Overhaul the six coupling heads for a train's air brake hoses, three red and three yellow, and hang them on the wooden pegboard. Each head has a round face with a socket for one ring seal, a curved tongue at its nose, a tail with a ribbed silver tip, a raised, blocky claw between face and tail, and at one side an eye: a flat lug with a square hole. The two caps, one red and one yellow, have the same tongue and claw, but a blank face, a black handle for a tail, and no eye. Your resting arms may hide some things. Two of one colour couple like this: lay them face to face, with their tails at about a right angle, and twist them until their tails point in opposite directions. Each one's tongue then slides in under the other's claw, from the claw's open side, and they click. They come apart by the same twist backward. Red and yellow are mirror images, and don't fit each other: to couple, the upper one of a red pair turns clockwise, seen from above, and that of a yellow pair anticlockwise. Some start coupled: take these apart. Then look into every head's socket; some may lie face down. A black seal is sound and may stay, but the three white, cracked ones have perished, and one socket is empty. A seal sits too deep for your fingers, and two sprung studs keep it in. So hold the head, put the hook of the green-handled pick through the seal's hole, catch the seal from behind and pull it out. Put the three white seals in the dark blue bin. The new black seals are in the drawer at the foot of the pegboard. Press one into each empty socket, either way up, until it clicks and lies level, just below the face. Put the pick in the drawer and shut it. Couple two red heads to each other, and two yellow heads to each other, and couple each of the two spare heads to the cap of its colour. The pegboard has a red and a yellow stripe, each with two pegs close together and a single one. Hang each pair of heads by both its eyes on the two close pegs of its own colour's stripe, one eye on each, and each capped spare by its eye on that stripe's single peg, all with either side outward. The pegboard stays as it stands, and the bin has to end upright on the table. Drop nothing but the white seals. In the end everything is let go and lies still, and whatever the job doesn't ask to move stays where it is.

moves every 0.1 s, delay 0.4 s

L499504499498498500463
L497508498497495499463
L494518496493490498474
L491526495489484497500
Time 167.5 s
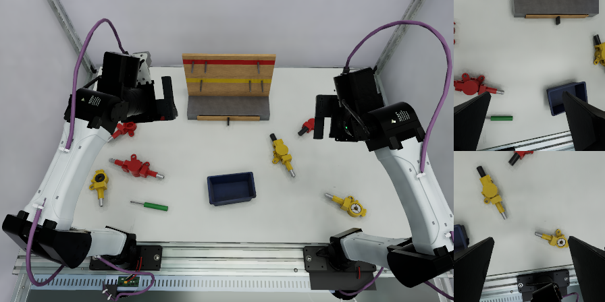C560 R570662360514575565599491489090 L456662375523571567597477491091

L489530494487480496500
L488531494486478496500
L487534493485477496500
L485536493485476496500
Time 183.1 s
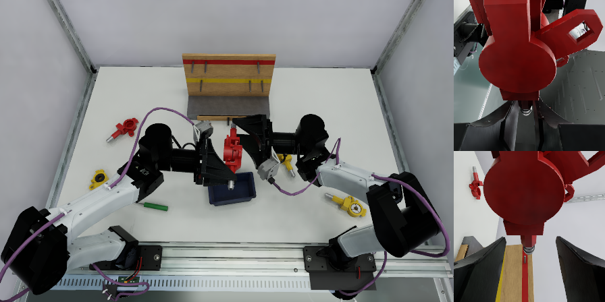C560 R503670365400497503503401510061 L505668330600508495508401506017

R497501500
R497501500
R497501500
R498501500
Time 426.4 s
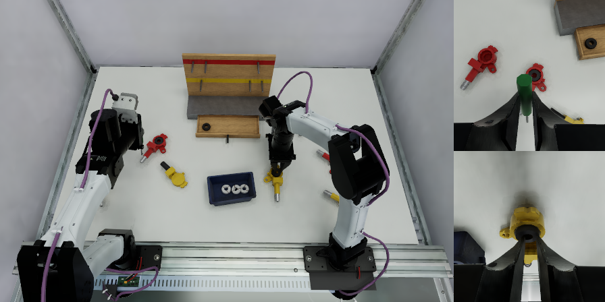C560 R541727363501600500600499499014 L435691382514547587599500484015

R499488504
R499491503
R500494501
R500496500
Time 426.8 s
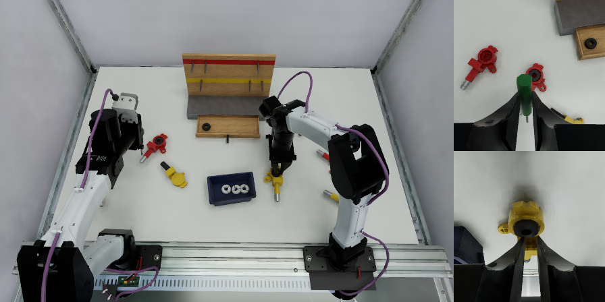C560 R541725363501600498600499500014 L435691382514547587599500484015

R500497501
R500497501
R500497501
R499497501
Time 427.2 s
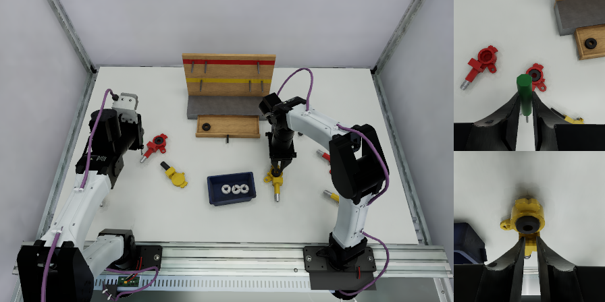C560 R541724363501600498600499500014 L435691382514547587599500484015

R499498501
hold
hold
hold
R499503501
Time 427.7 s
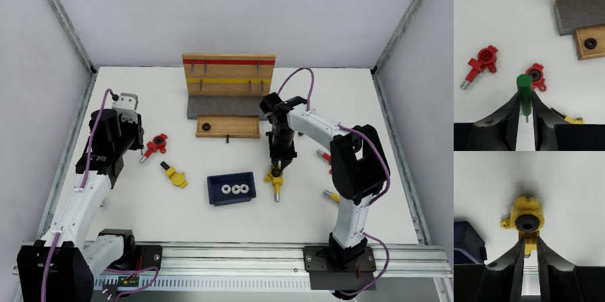C560 R541723363501600499600499500014 L435691382514547587599500484015

R499505502
R498509503
R497514505
R497516504
R497518503
R498520501
R500522499497501499500
R501524497496501499500
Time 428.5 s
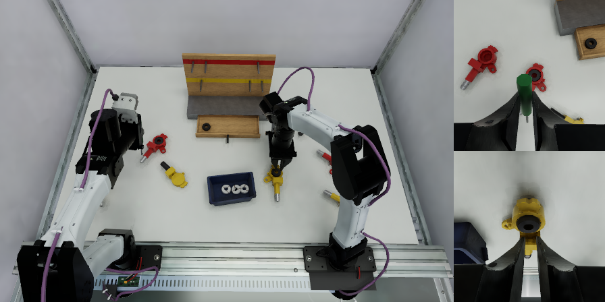C560 R540723364500600501600500500014 L435691382514547587599500484015

R501526495496501498500
R502528494495501498500
R503530493495501498500
R503528493495500498500
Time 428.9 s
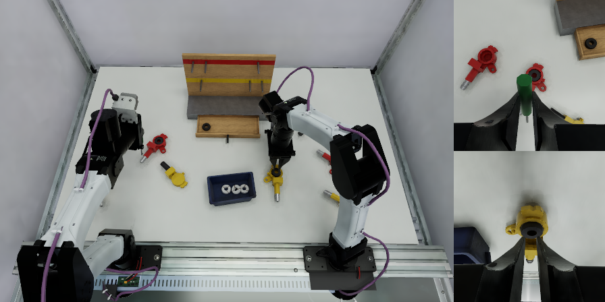C560 R539724366498600503600501500014 L435691382514547587599500484015

R503526493496500498500
R503523493496501498500
R504522492495501498500
R504521491495501497500
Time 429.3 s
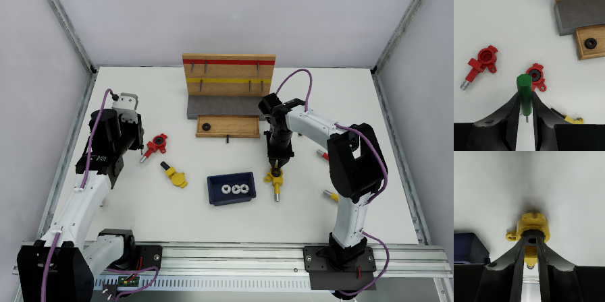C560 R539727366498600503600502500014 L435691382514547587599500484015

R504521491495501497500
R505516491495501497500
R505510491495500497500
R505501491495500497500
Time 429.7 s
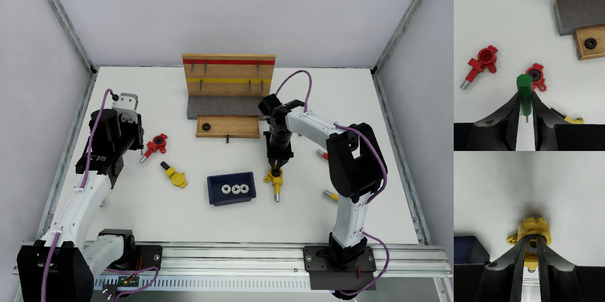C560 R539728367497600504600503500014 L435691382514547587599500484015

R505493491495500497500
R505488491495501497500
R504483493496501497500
R502485496497500498500
R501488499
R501492499
R501494500
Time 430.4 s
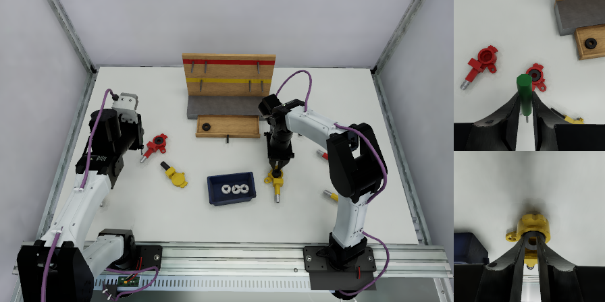C560 R540727365499600501600501500014 L435691382514547587599500484015

R500495501
R500495501
R500496502
R500497501
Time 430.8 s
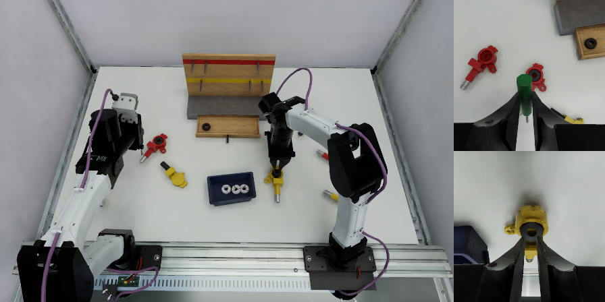C560 R540725364500600498600500500014 L435691382514547587599500484015

hold
hold
hold
hold
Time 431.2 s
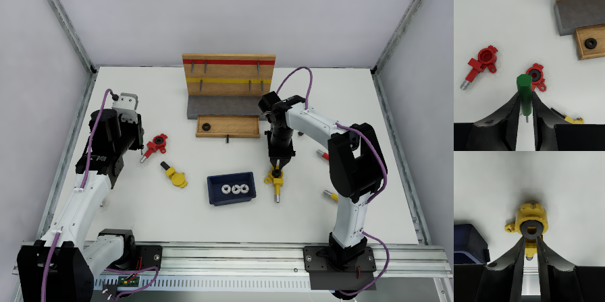C560 R540724364500600498600500500014 L435691382514547587599500484015

R500501500502502500524
R501502500504503500524
R502504499506505500517
R502507498508506500500
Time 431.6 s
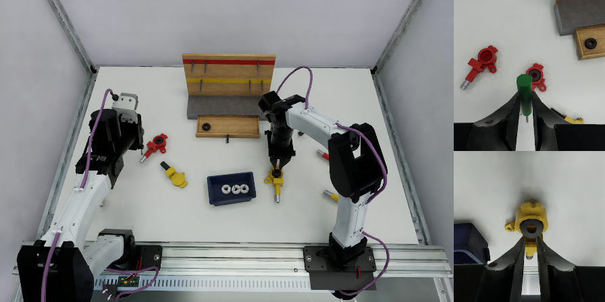C560 R540724364500600498600500500014 L435691382514547587599500484015

R503511497506505499500
R502513499505504499500
R500514501503503499500
R500514500
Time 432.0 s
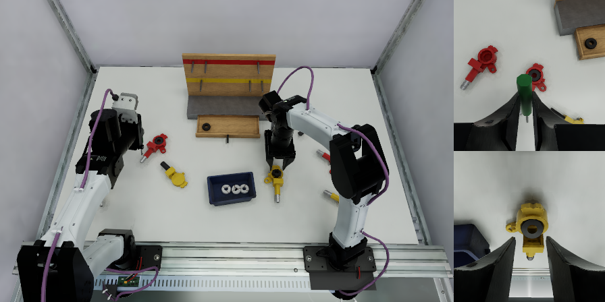C560 R540723364500600502600500497037 L435691382514547587599500484015

R500513499
R501513497
R501512496
R501511496
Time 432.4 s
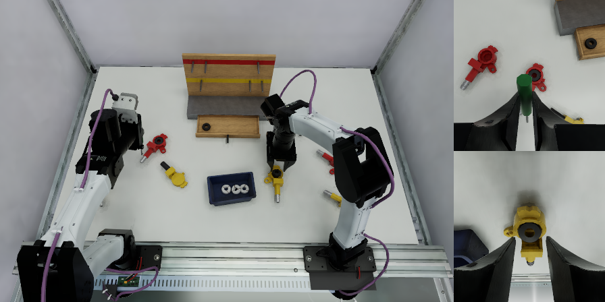C560 R541725365500600506600501494037 L435691382514547587599500484015

R501511496
R502510495
R502510495
R501509495
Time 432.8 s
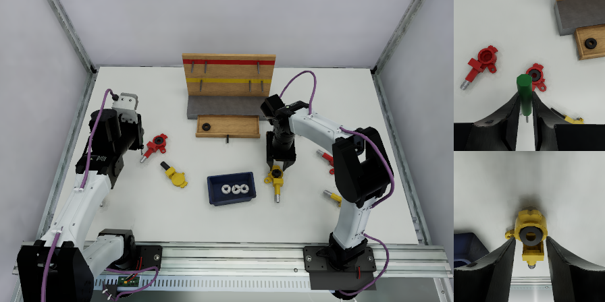C560 R540726365499600507600501494037 L435691382514547587599500484015

R500506498
R499503500
R500502500
hold
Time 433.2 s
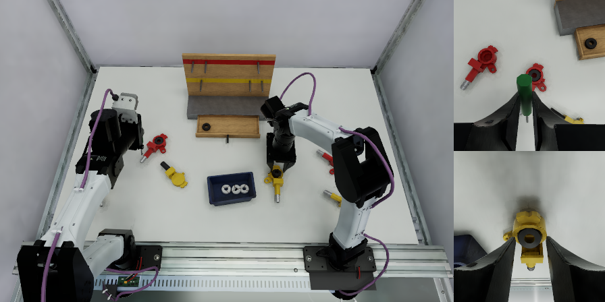C560 R541727364500600506600500494037 L435691382514547587599500484015

R501502499
R501502499
R501502499
R501501499
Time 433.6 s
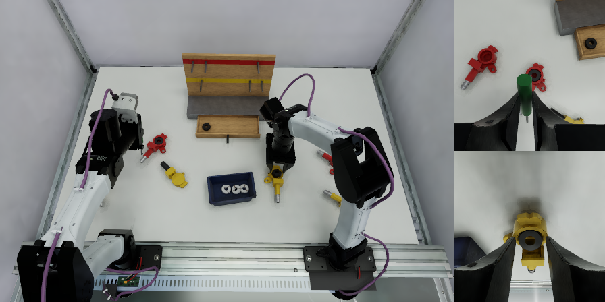C560 R541728364501600507600500493037 L435691382514547587599500484015

R501501499
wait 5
R500500499
R500501498
R499501497
R499502497
R498501498
R498500499
R498500499
R498500499
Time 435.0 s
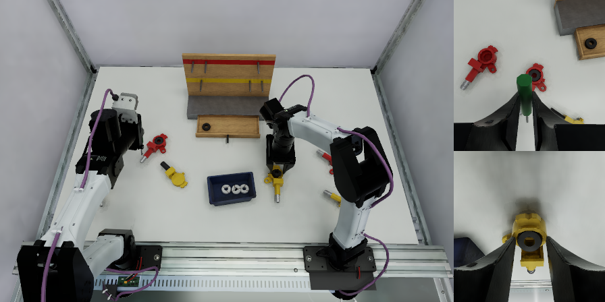C560 R541728364501600506600499493037 L435691382514547587599500484015

R498500499501500500463
R498500499501500500463
R499500499501500500471
R499500499501500501472
R499500499500500501472
R499499499501500501490
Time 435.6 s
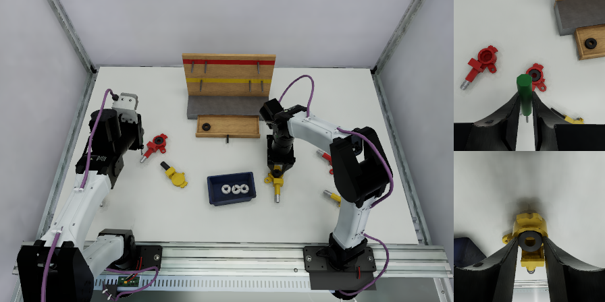C560 R541728364501600506600499494030 L435691382514547587599500484015

R499498499502500500490
R499496499506500500490
R499494499510500500490
R499492499516500500490
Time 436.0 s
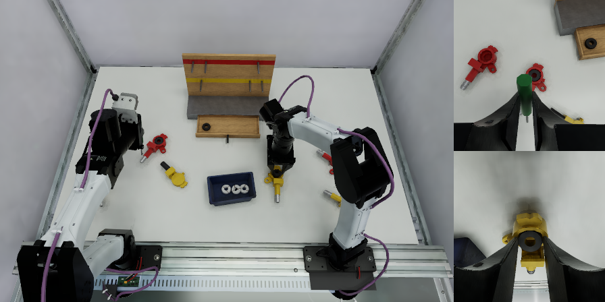C560 R541728364501600507600499494030 L435691382514547587599500484015

R499489500521500499490
R500487504525501499490
R500485508527502499490
R500485514525502499490
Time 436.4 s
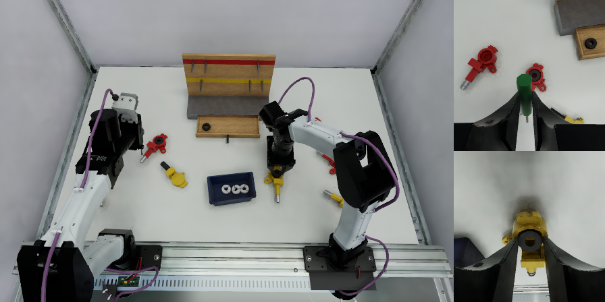C560 R541728362501599515600499494030 L435691382514547587599500484015

R499485517522503500490
R499487519516503500490
R499487518512503501490
R498487517509502501490
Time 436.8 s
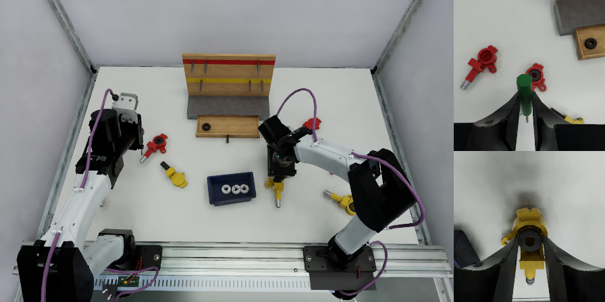C560 R541727358503594534600499496030 L435691382514547587599500484015

R499488514507502501490
R499488513506501501490
R499488513506501502490
R498489512506501502490
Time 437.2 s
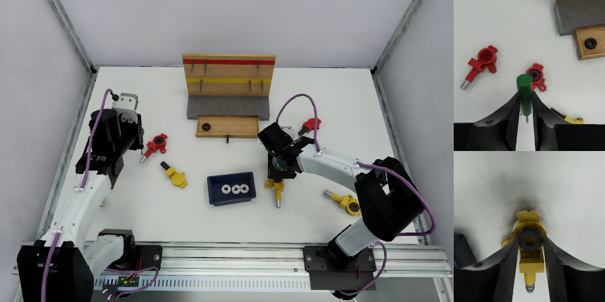C560 R541727360504591541600498495030 L435691382514547587599500484015

R498491510505501502490
R498494507
R499497504
R499498502
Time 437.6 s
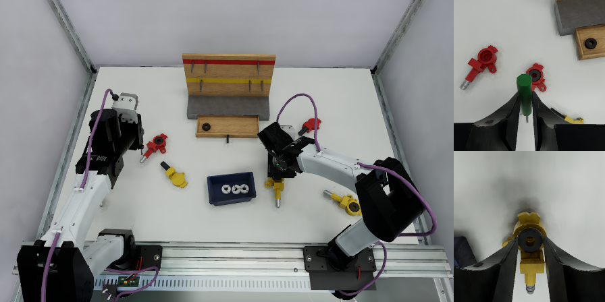C560 R541726361504590544600499494030 L435691382514547587599500484015

R499498502
R499498502
R499498502
R499498502
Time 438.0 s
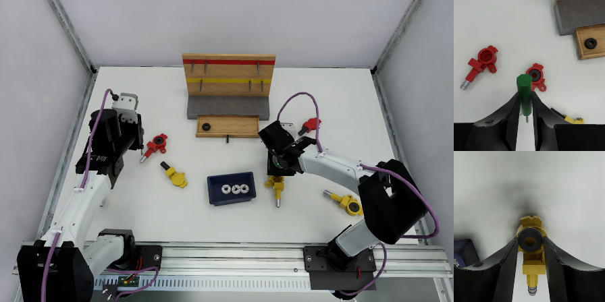C560 R540724362503589546600499494030 L435691382514547587599500484015

hold
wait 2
R500501499
R500501499
hold
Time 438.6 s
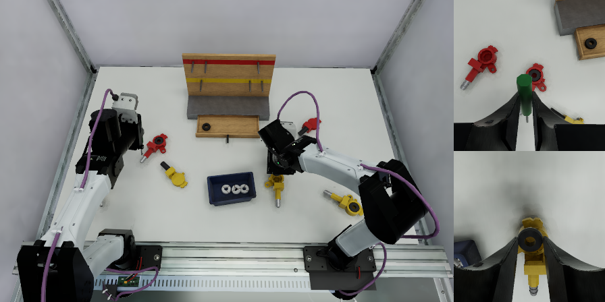C560 R540724363503588547600500494030 L435691382514547587599500484015

R501501499
R501502497
R501502496
R501502492
R502503490
R502503489
R504505488
R504508486
R505511486497500498490
R504513487497500498490
R503512489
R503513489
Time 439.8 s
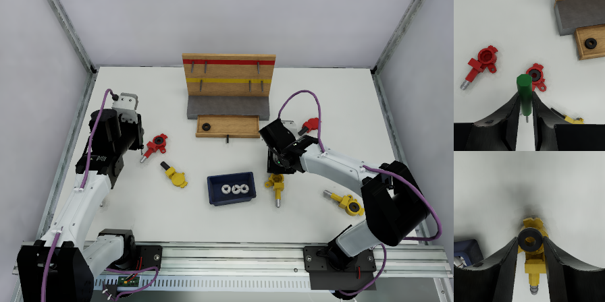C560 R540723363502588548600501493030 L435691382514547587599500484015

R503512489
R503512490
R503511490
R503511490
R502509492
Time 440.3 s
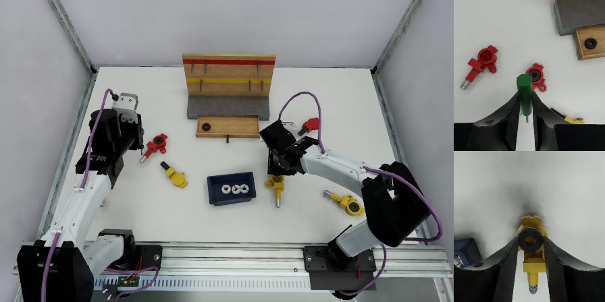C560 R540723362502588548600501493030 L435691382514547587599500484015

R501505496
hold
hold
hold
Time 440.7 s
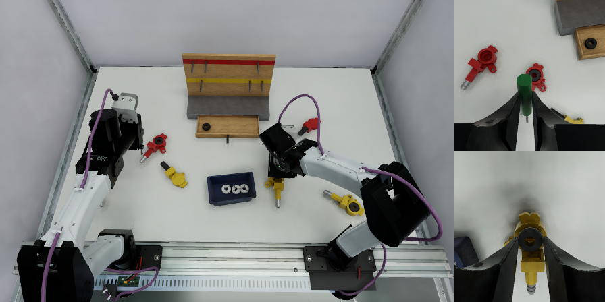C560 R541726360503589546600499494030 L435691382514547587599500484015

hold
hold
R500501499
R500502499
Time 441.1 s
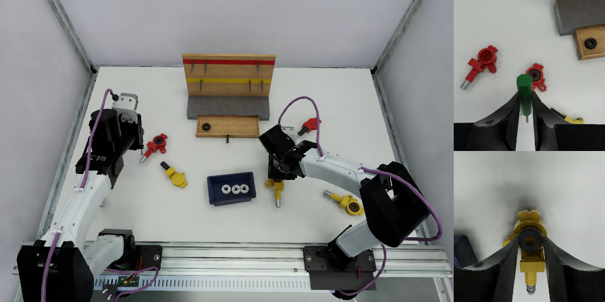C560 R541726360504589546600500493030 L435691382514547587599500484015

R500504499
R500505499
R500505500
R499505500
R499504501
R500504500
R500503500
R501503499
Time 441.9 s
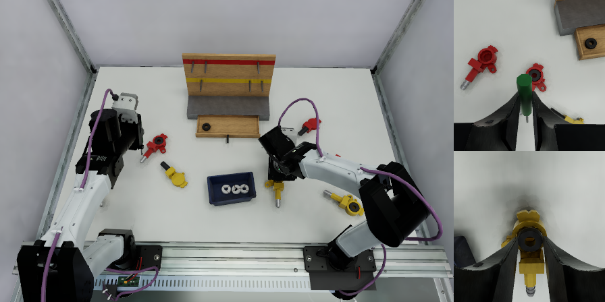C560 R541727360503589546600500493030 L435691382514547587599500484015

R501503500
R501503500
R501503500
R500503499
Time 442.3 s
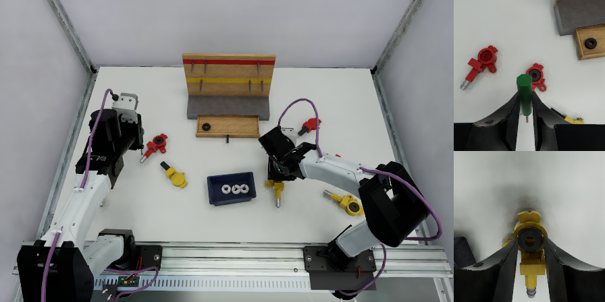C560 R541727360503588547600500493030 L435691382514547587599500484015

R500503499
R500503500
R501503500
R500502500
R500502499
R500502500500500500514
R500503499500500500508
R500503500500500500507
R501503498
R501503498
R501503498
R501503498
R501501498
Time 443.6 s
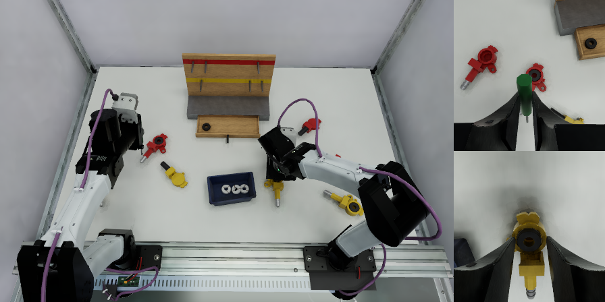C560 R541727360503588548600500493038 L435691382514547587599500484015

R501499498
R501494498
R501489498498500500500
R501486498494500500500
R500483498490500500500
R498484499484499502476
R497485500480499503476
R498488498476499504483
R497490495474498504487
R497489493474497505487
R497488492475497505487
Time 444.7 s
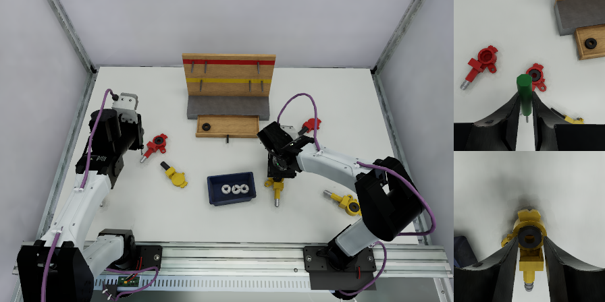C560 R541726361505593537600498491027 L435691382514547587599500484015

R496487492479497505490
R496487492483497505490
R496486491489497504490
R497486491492497504490
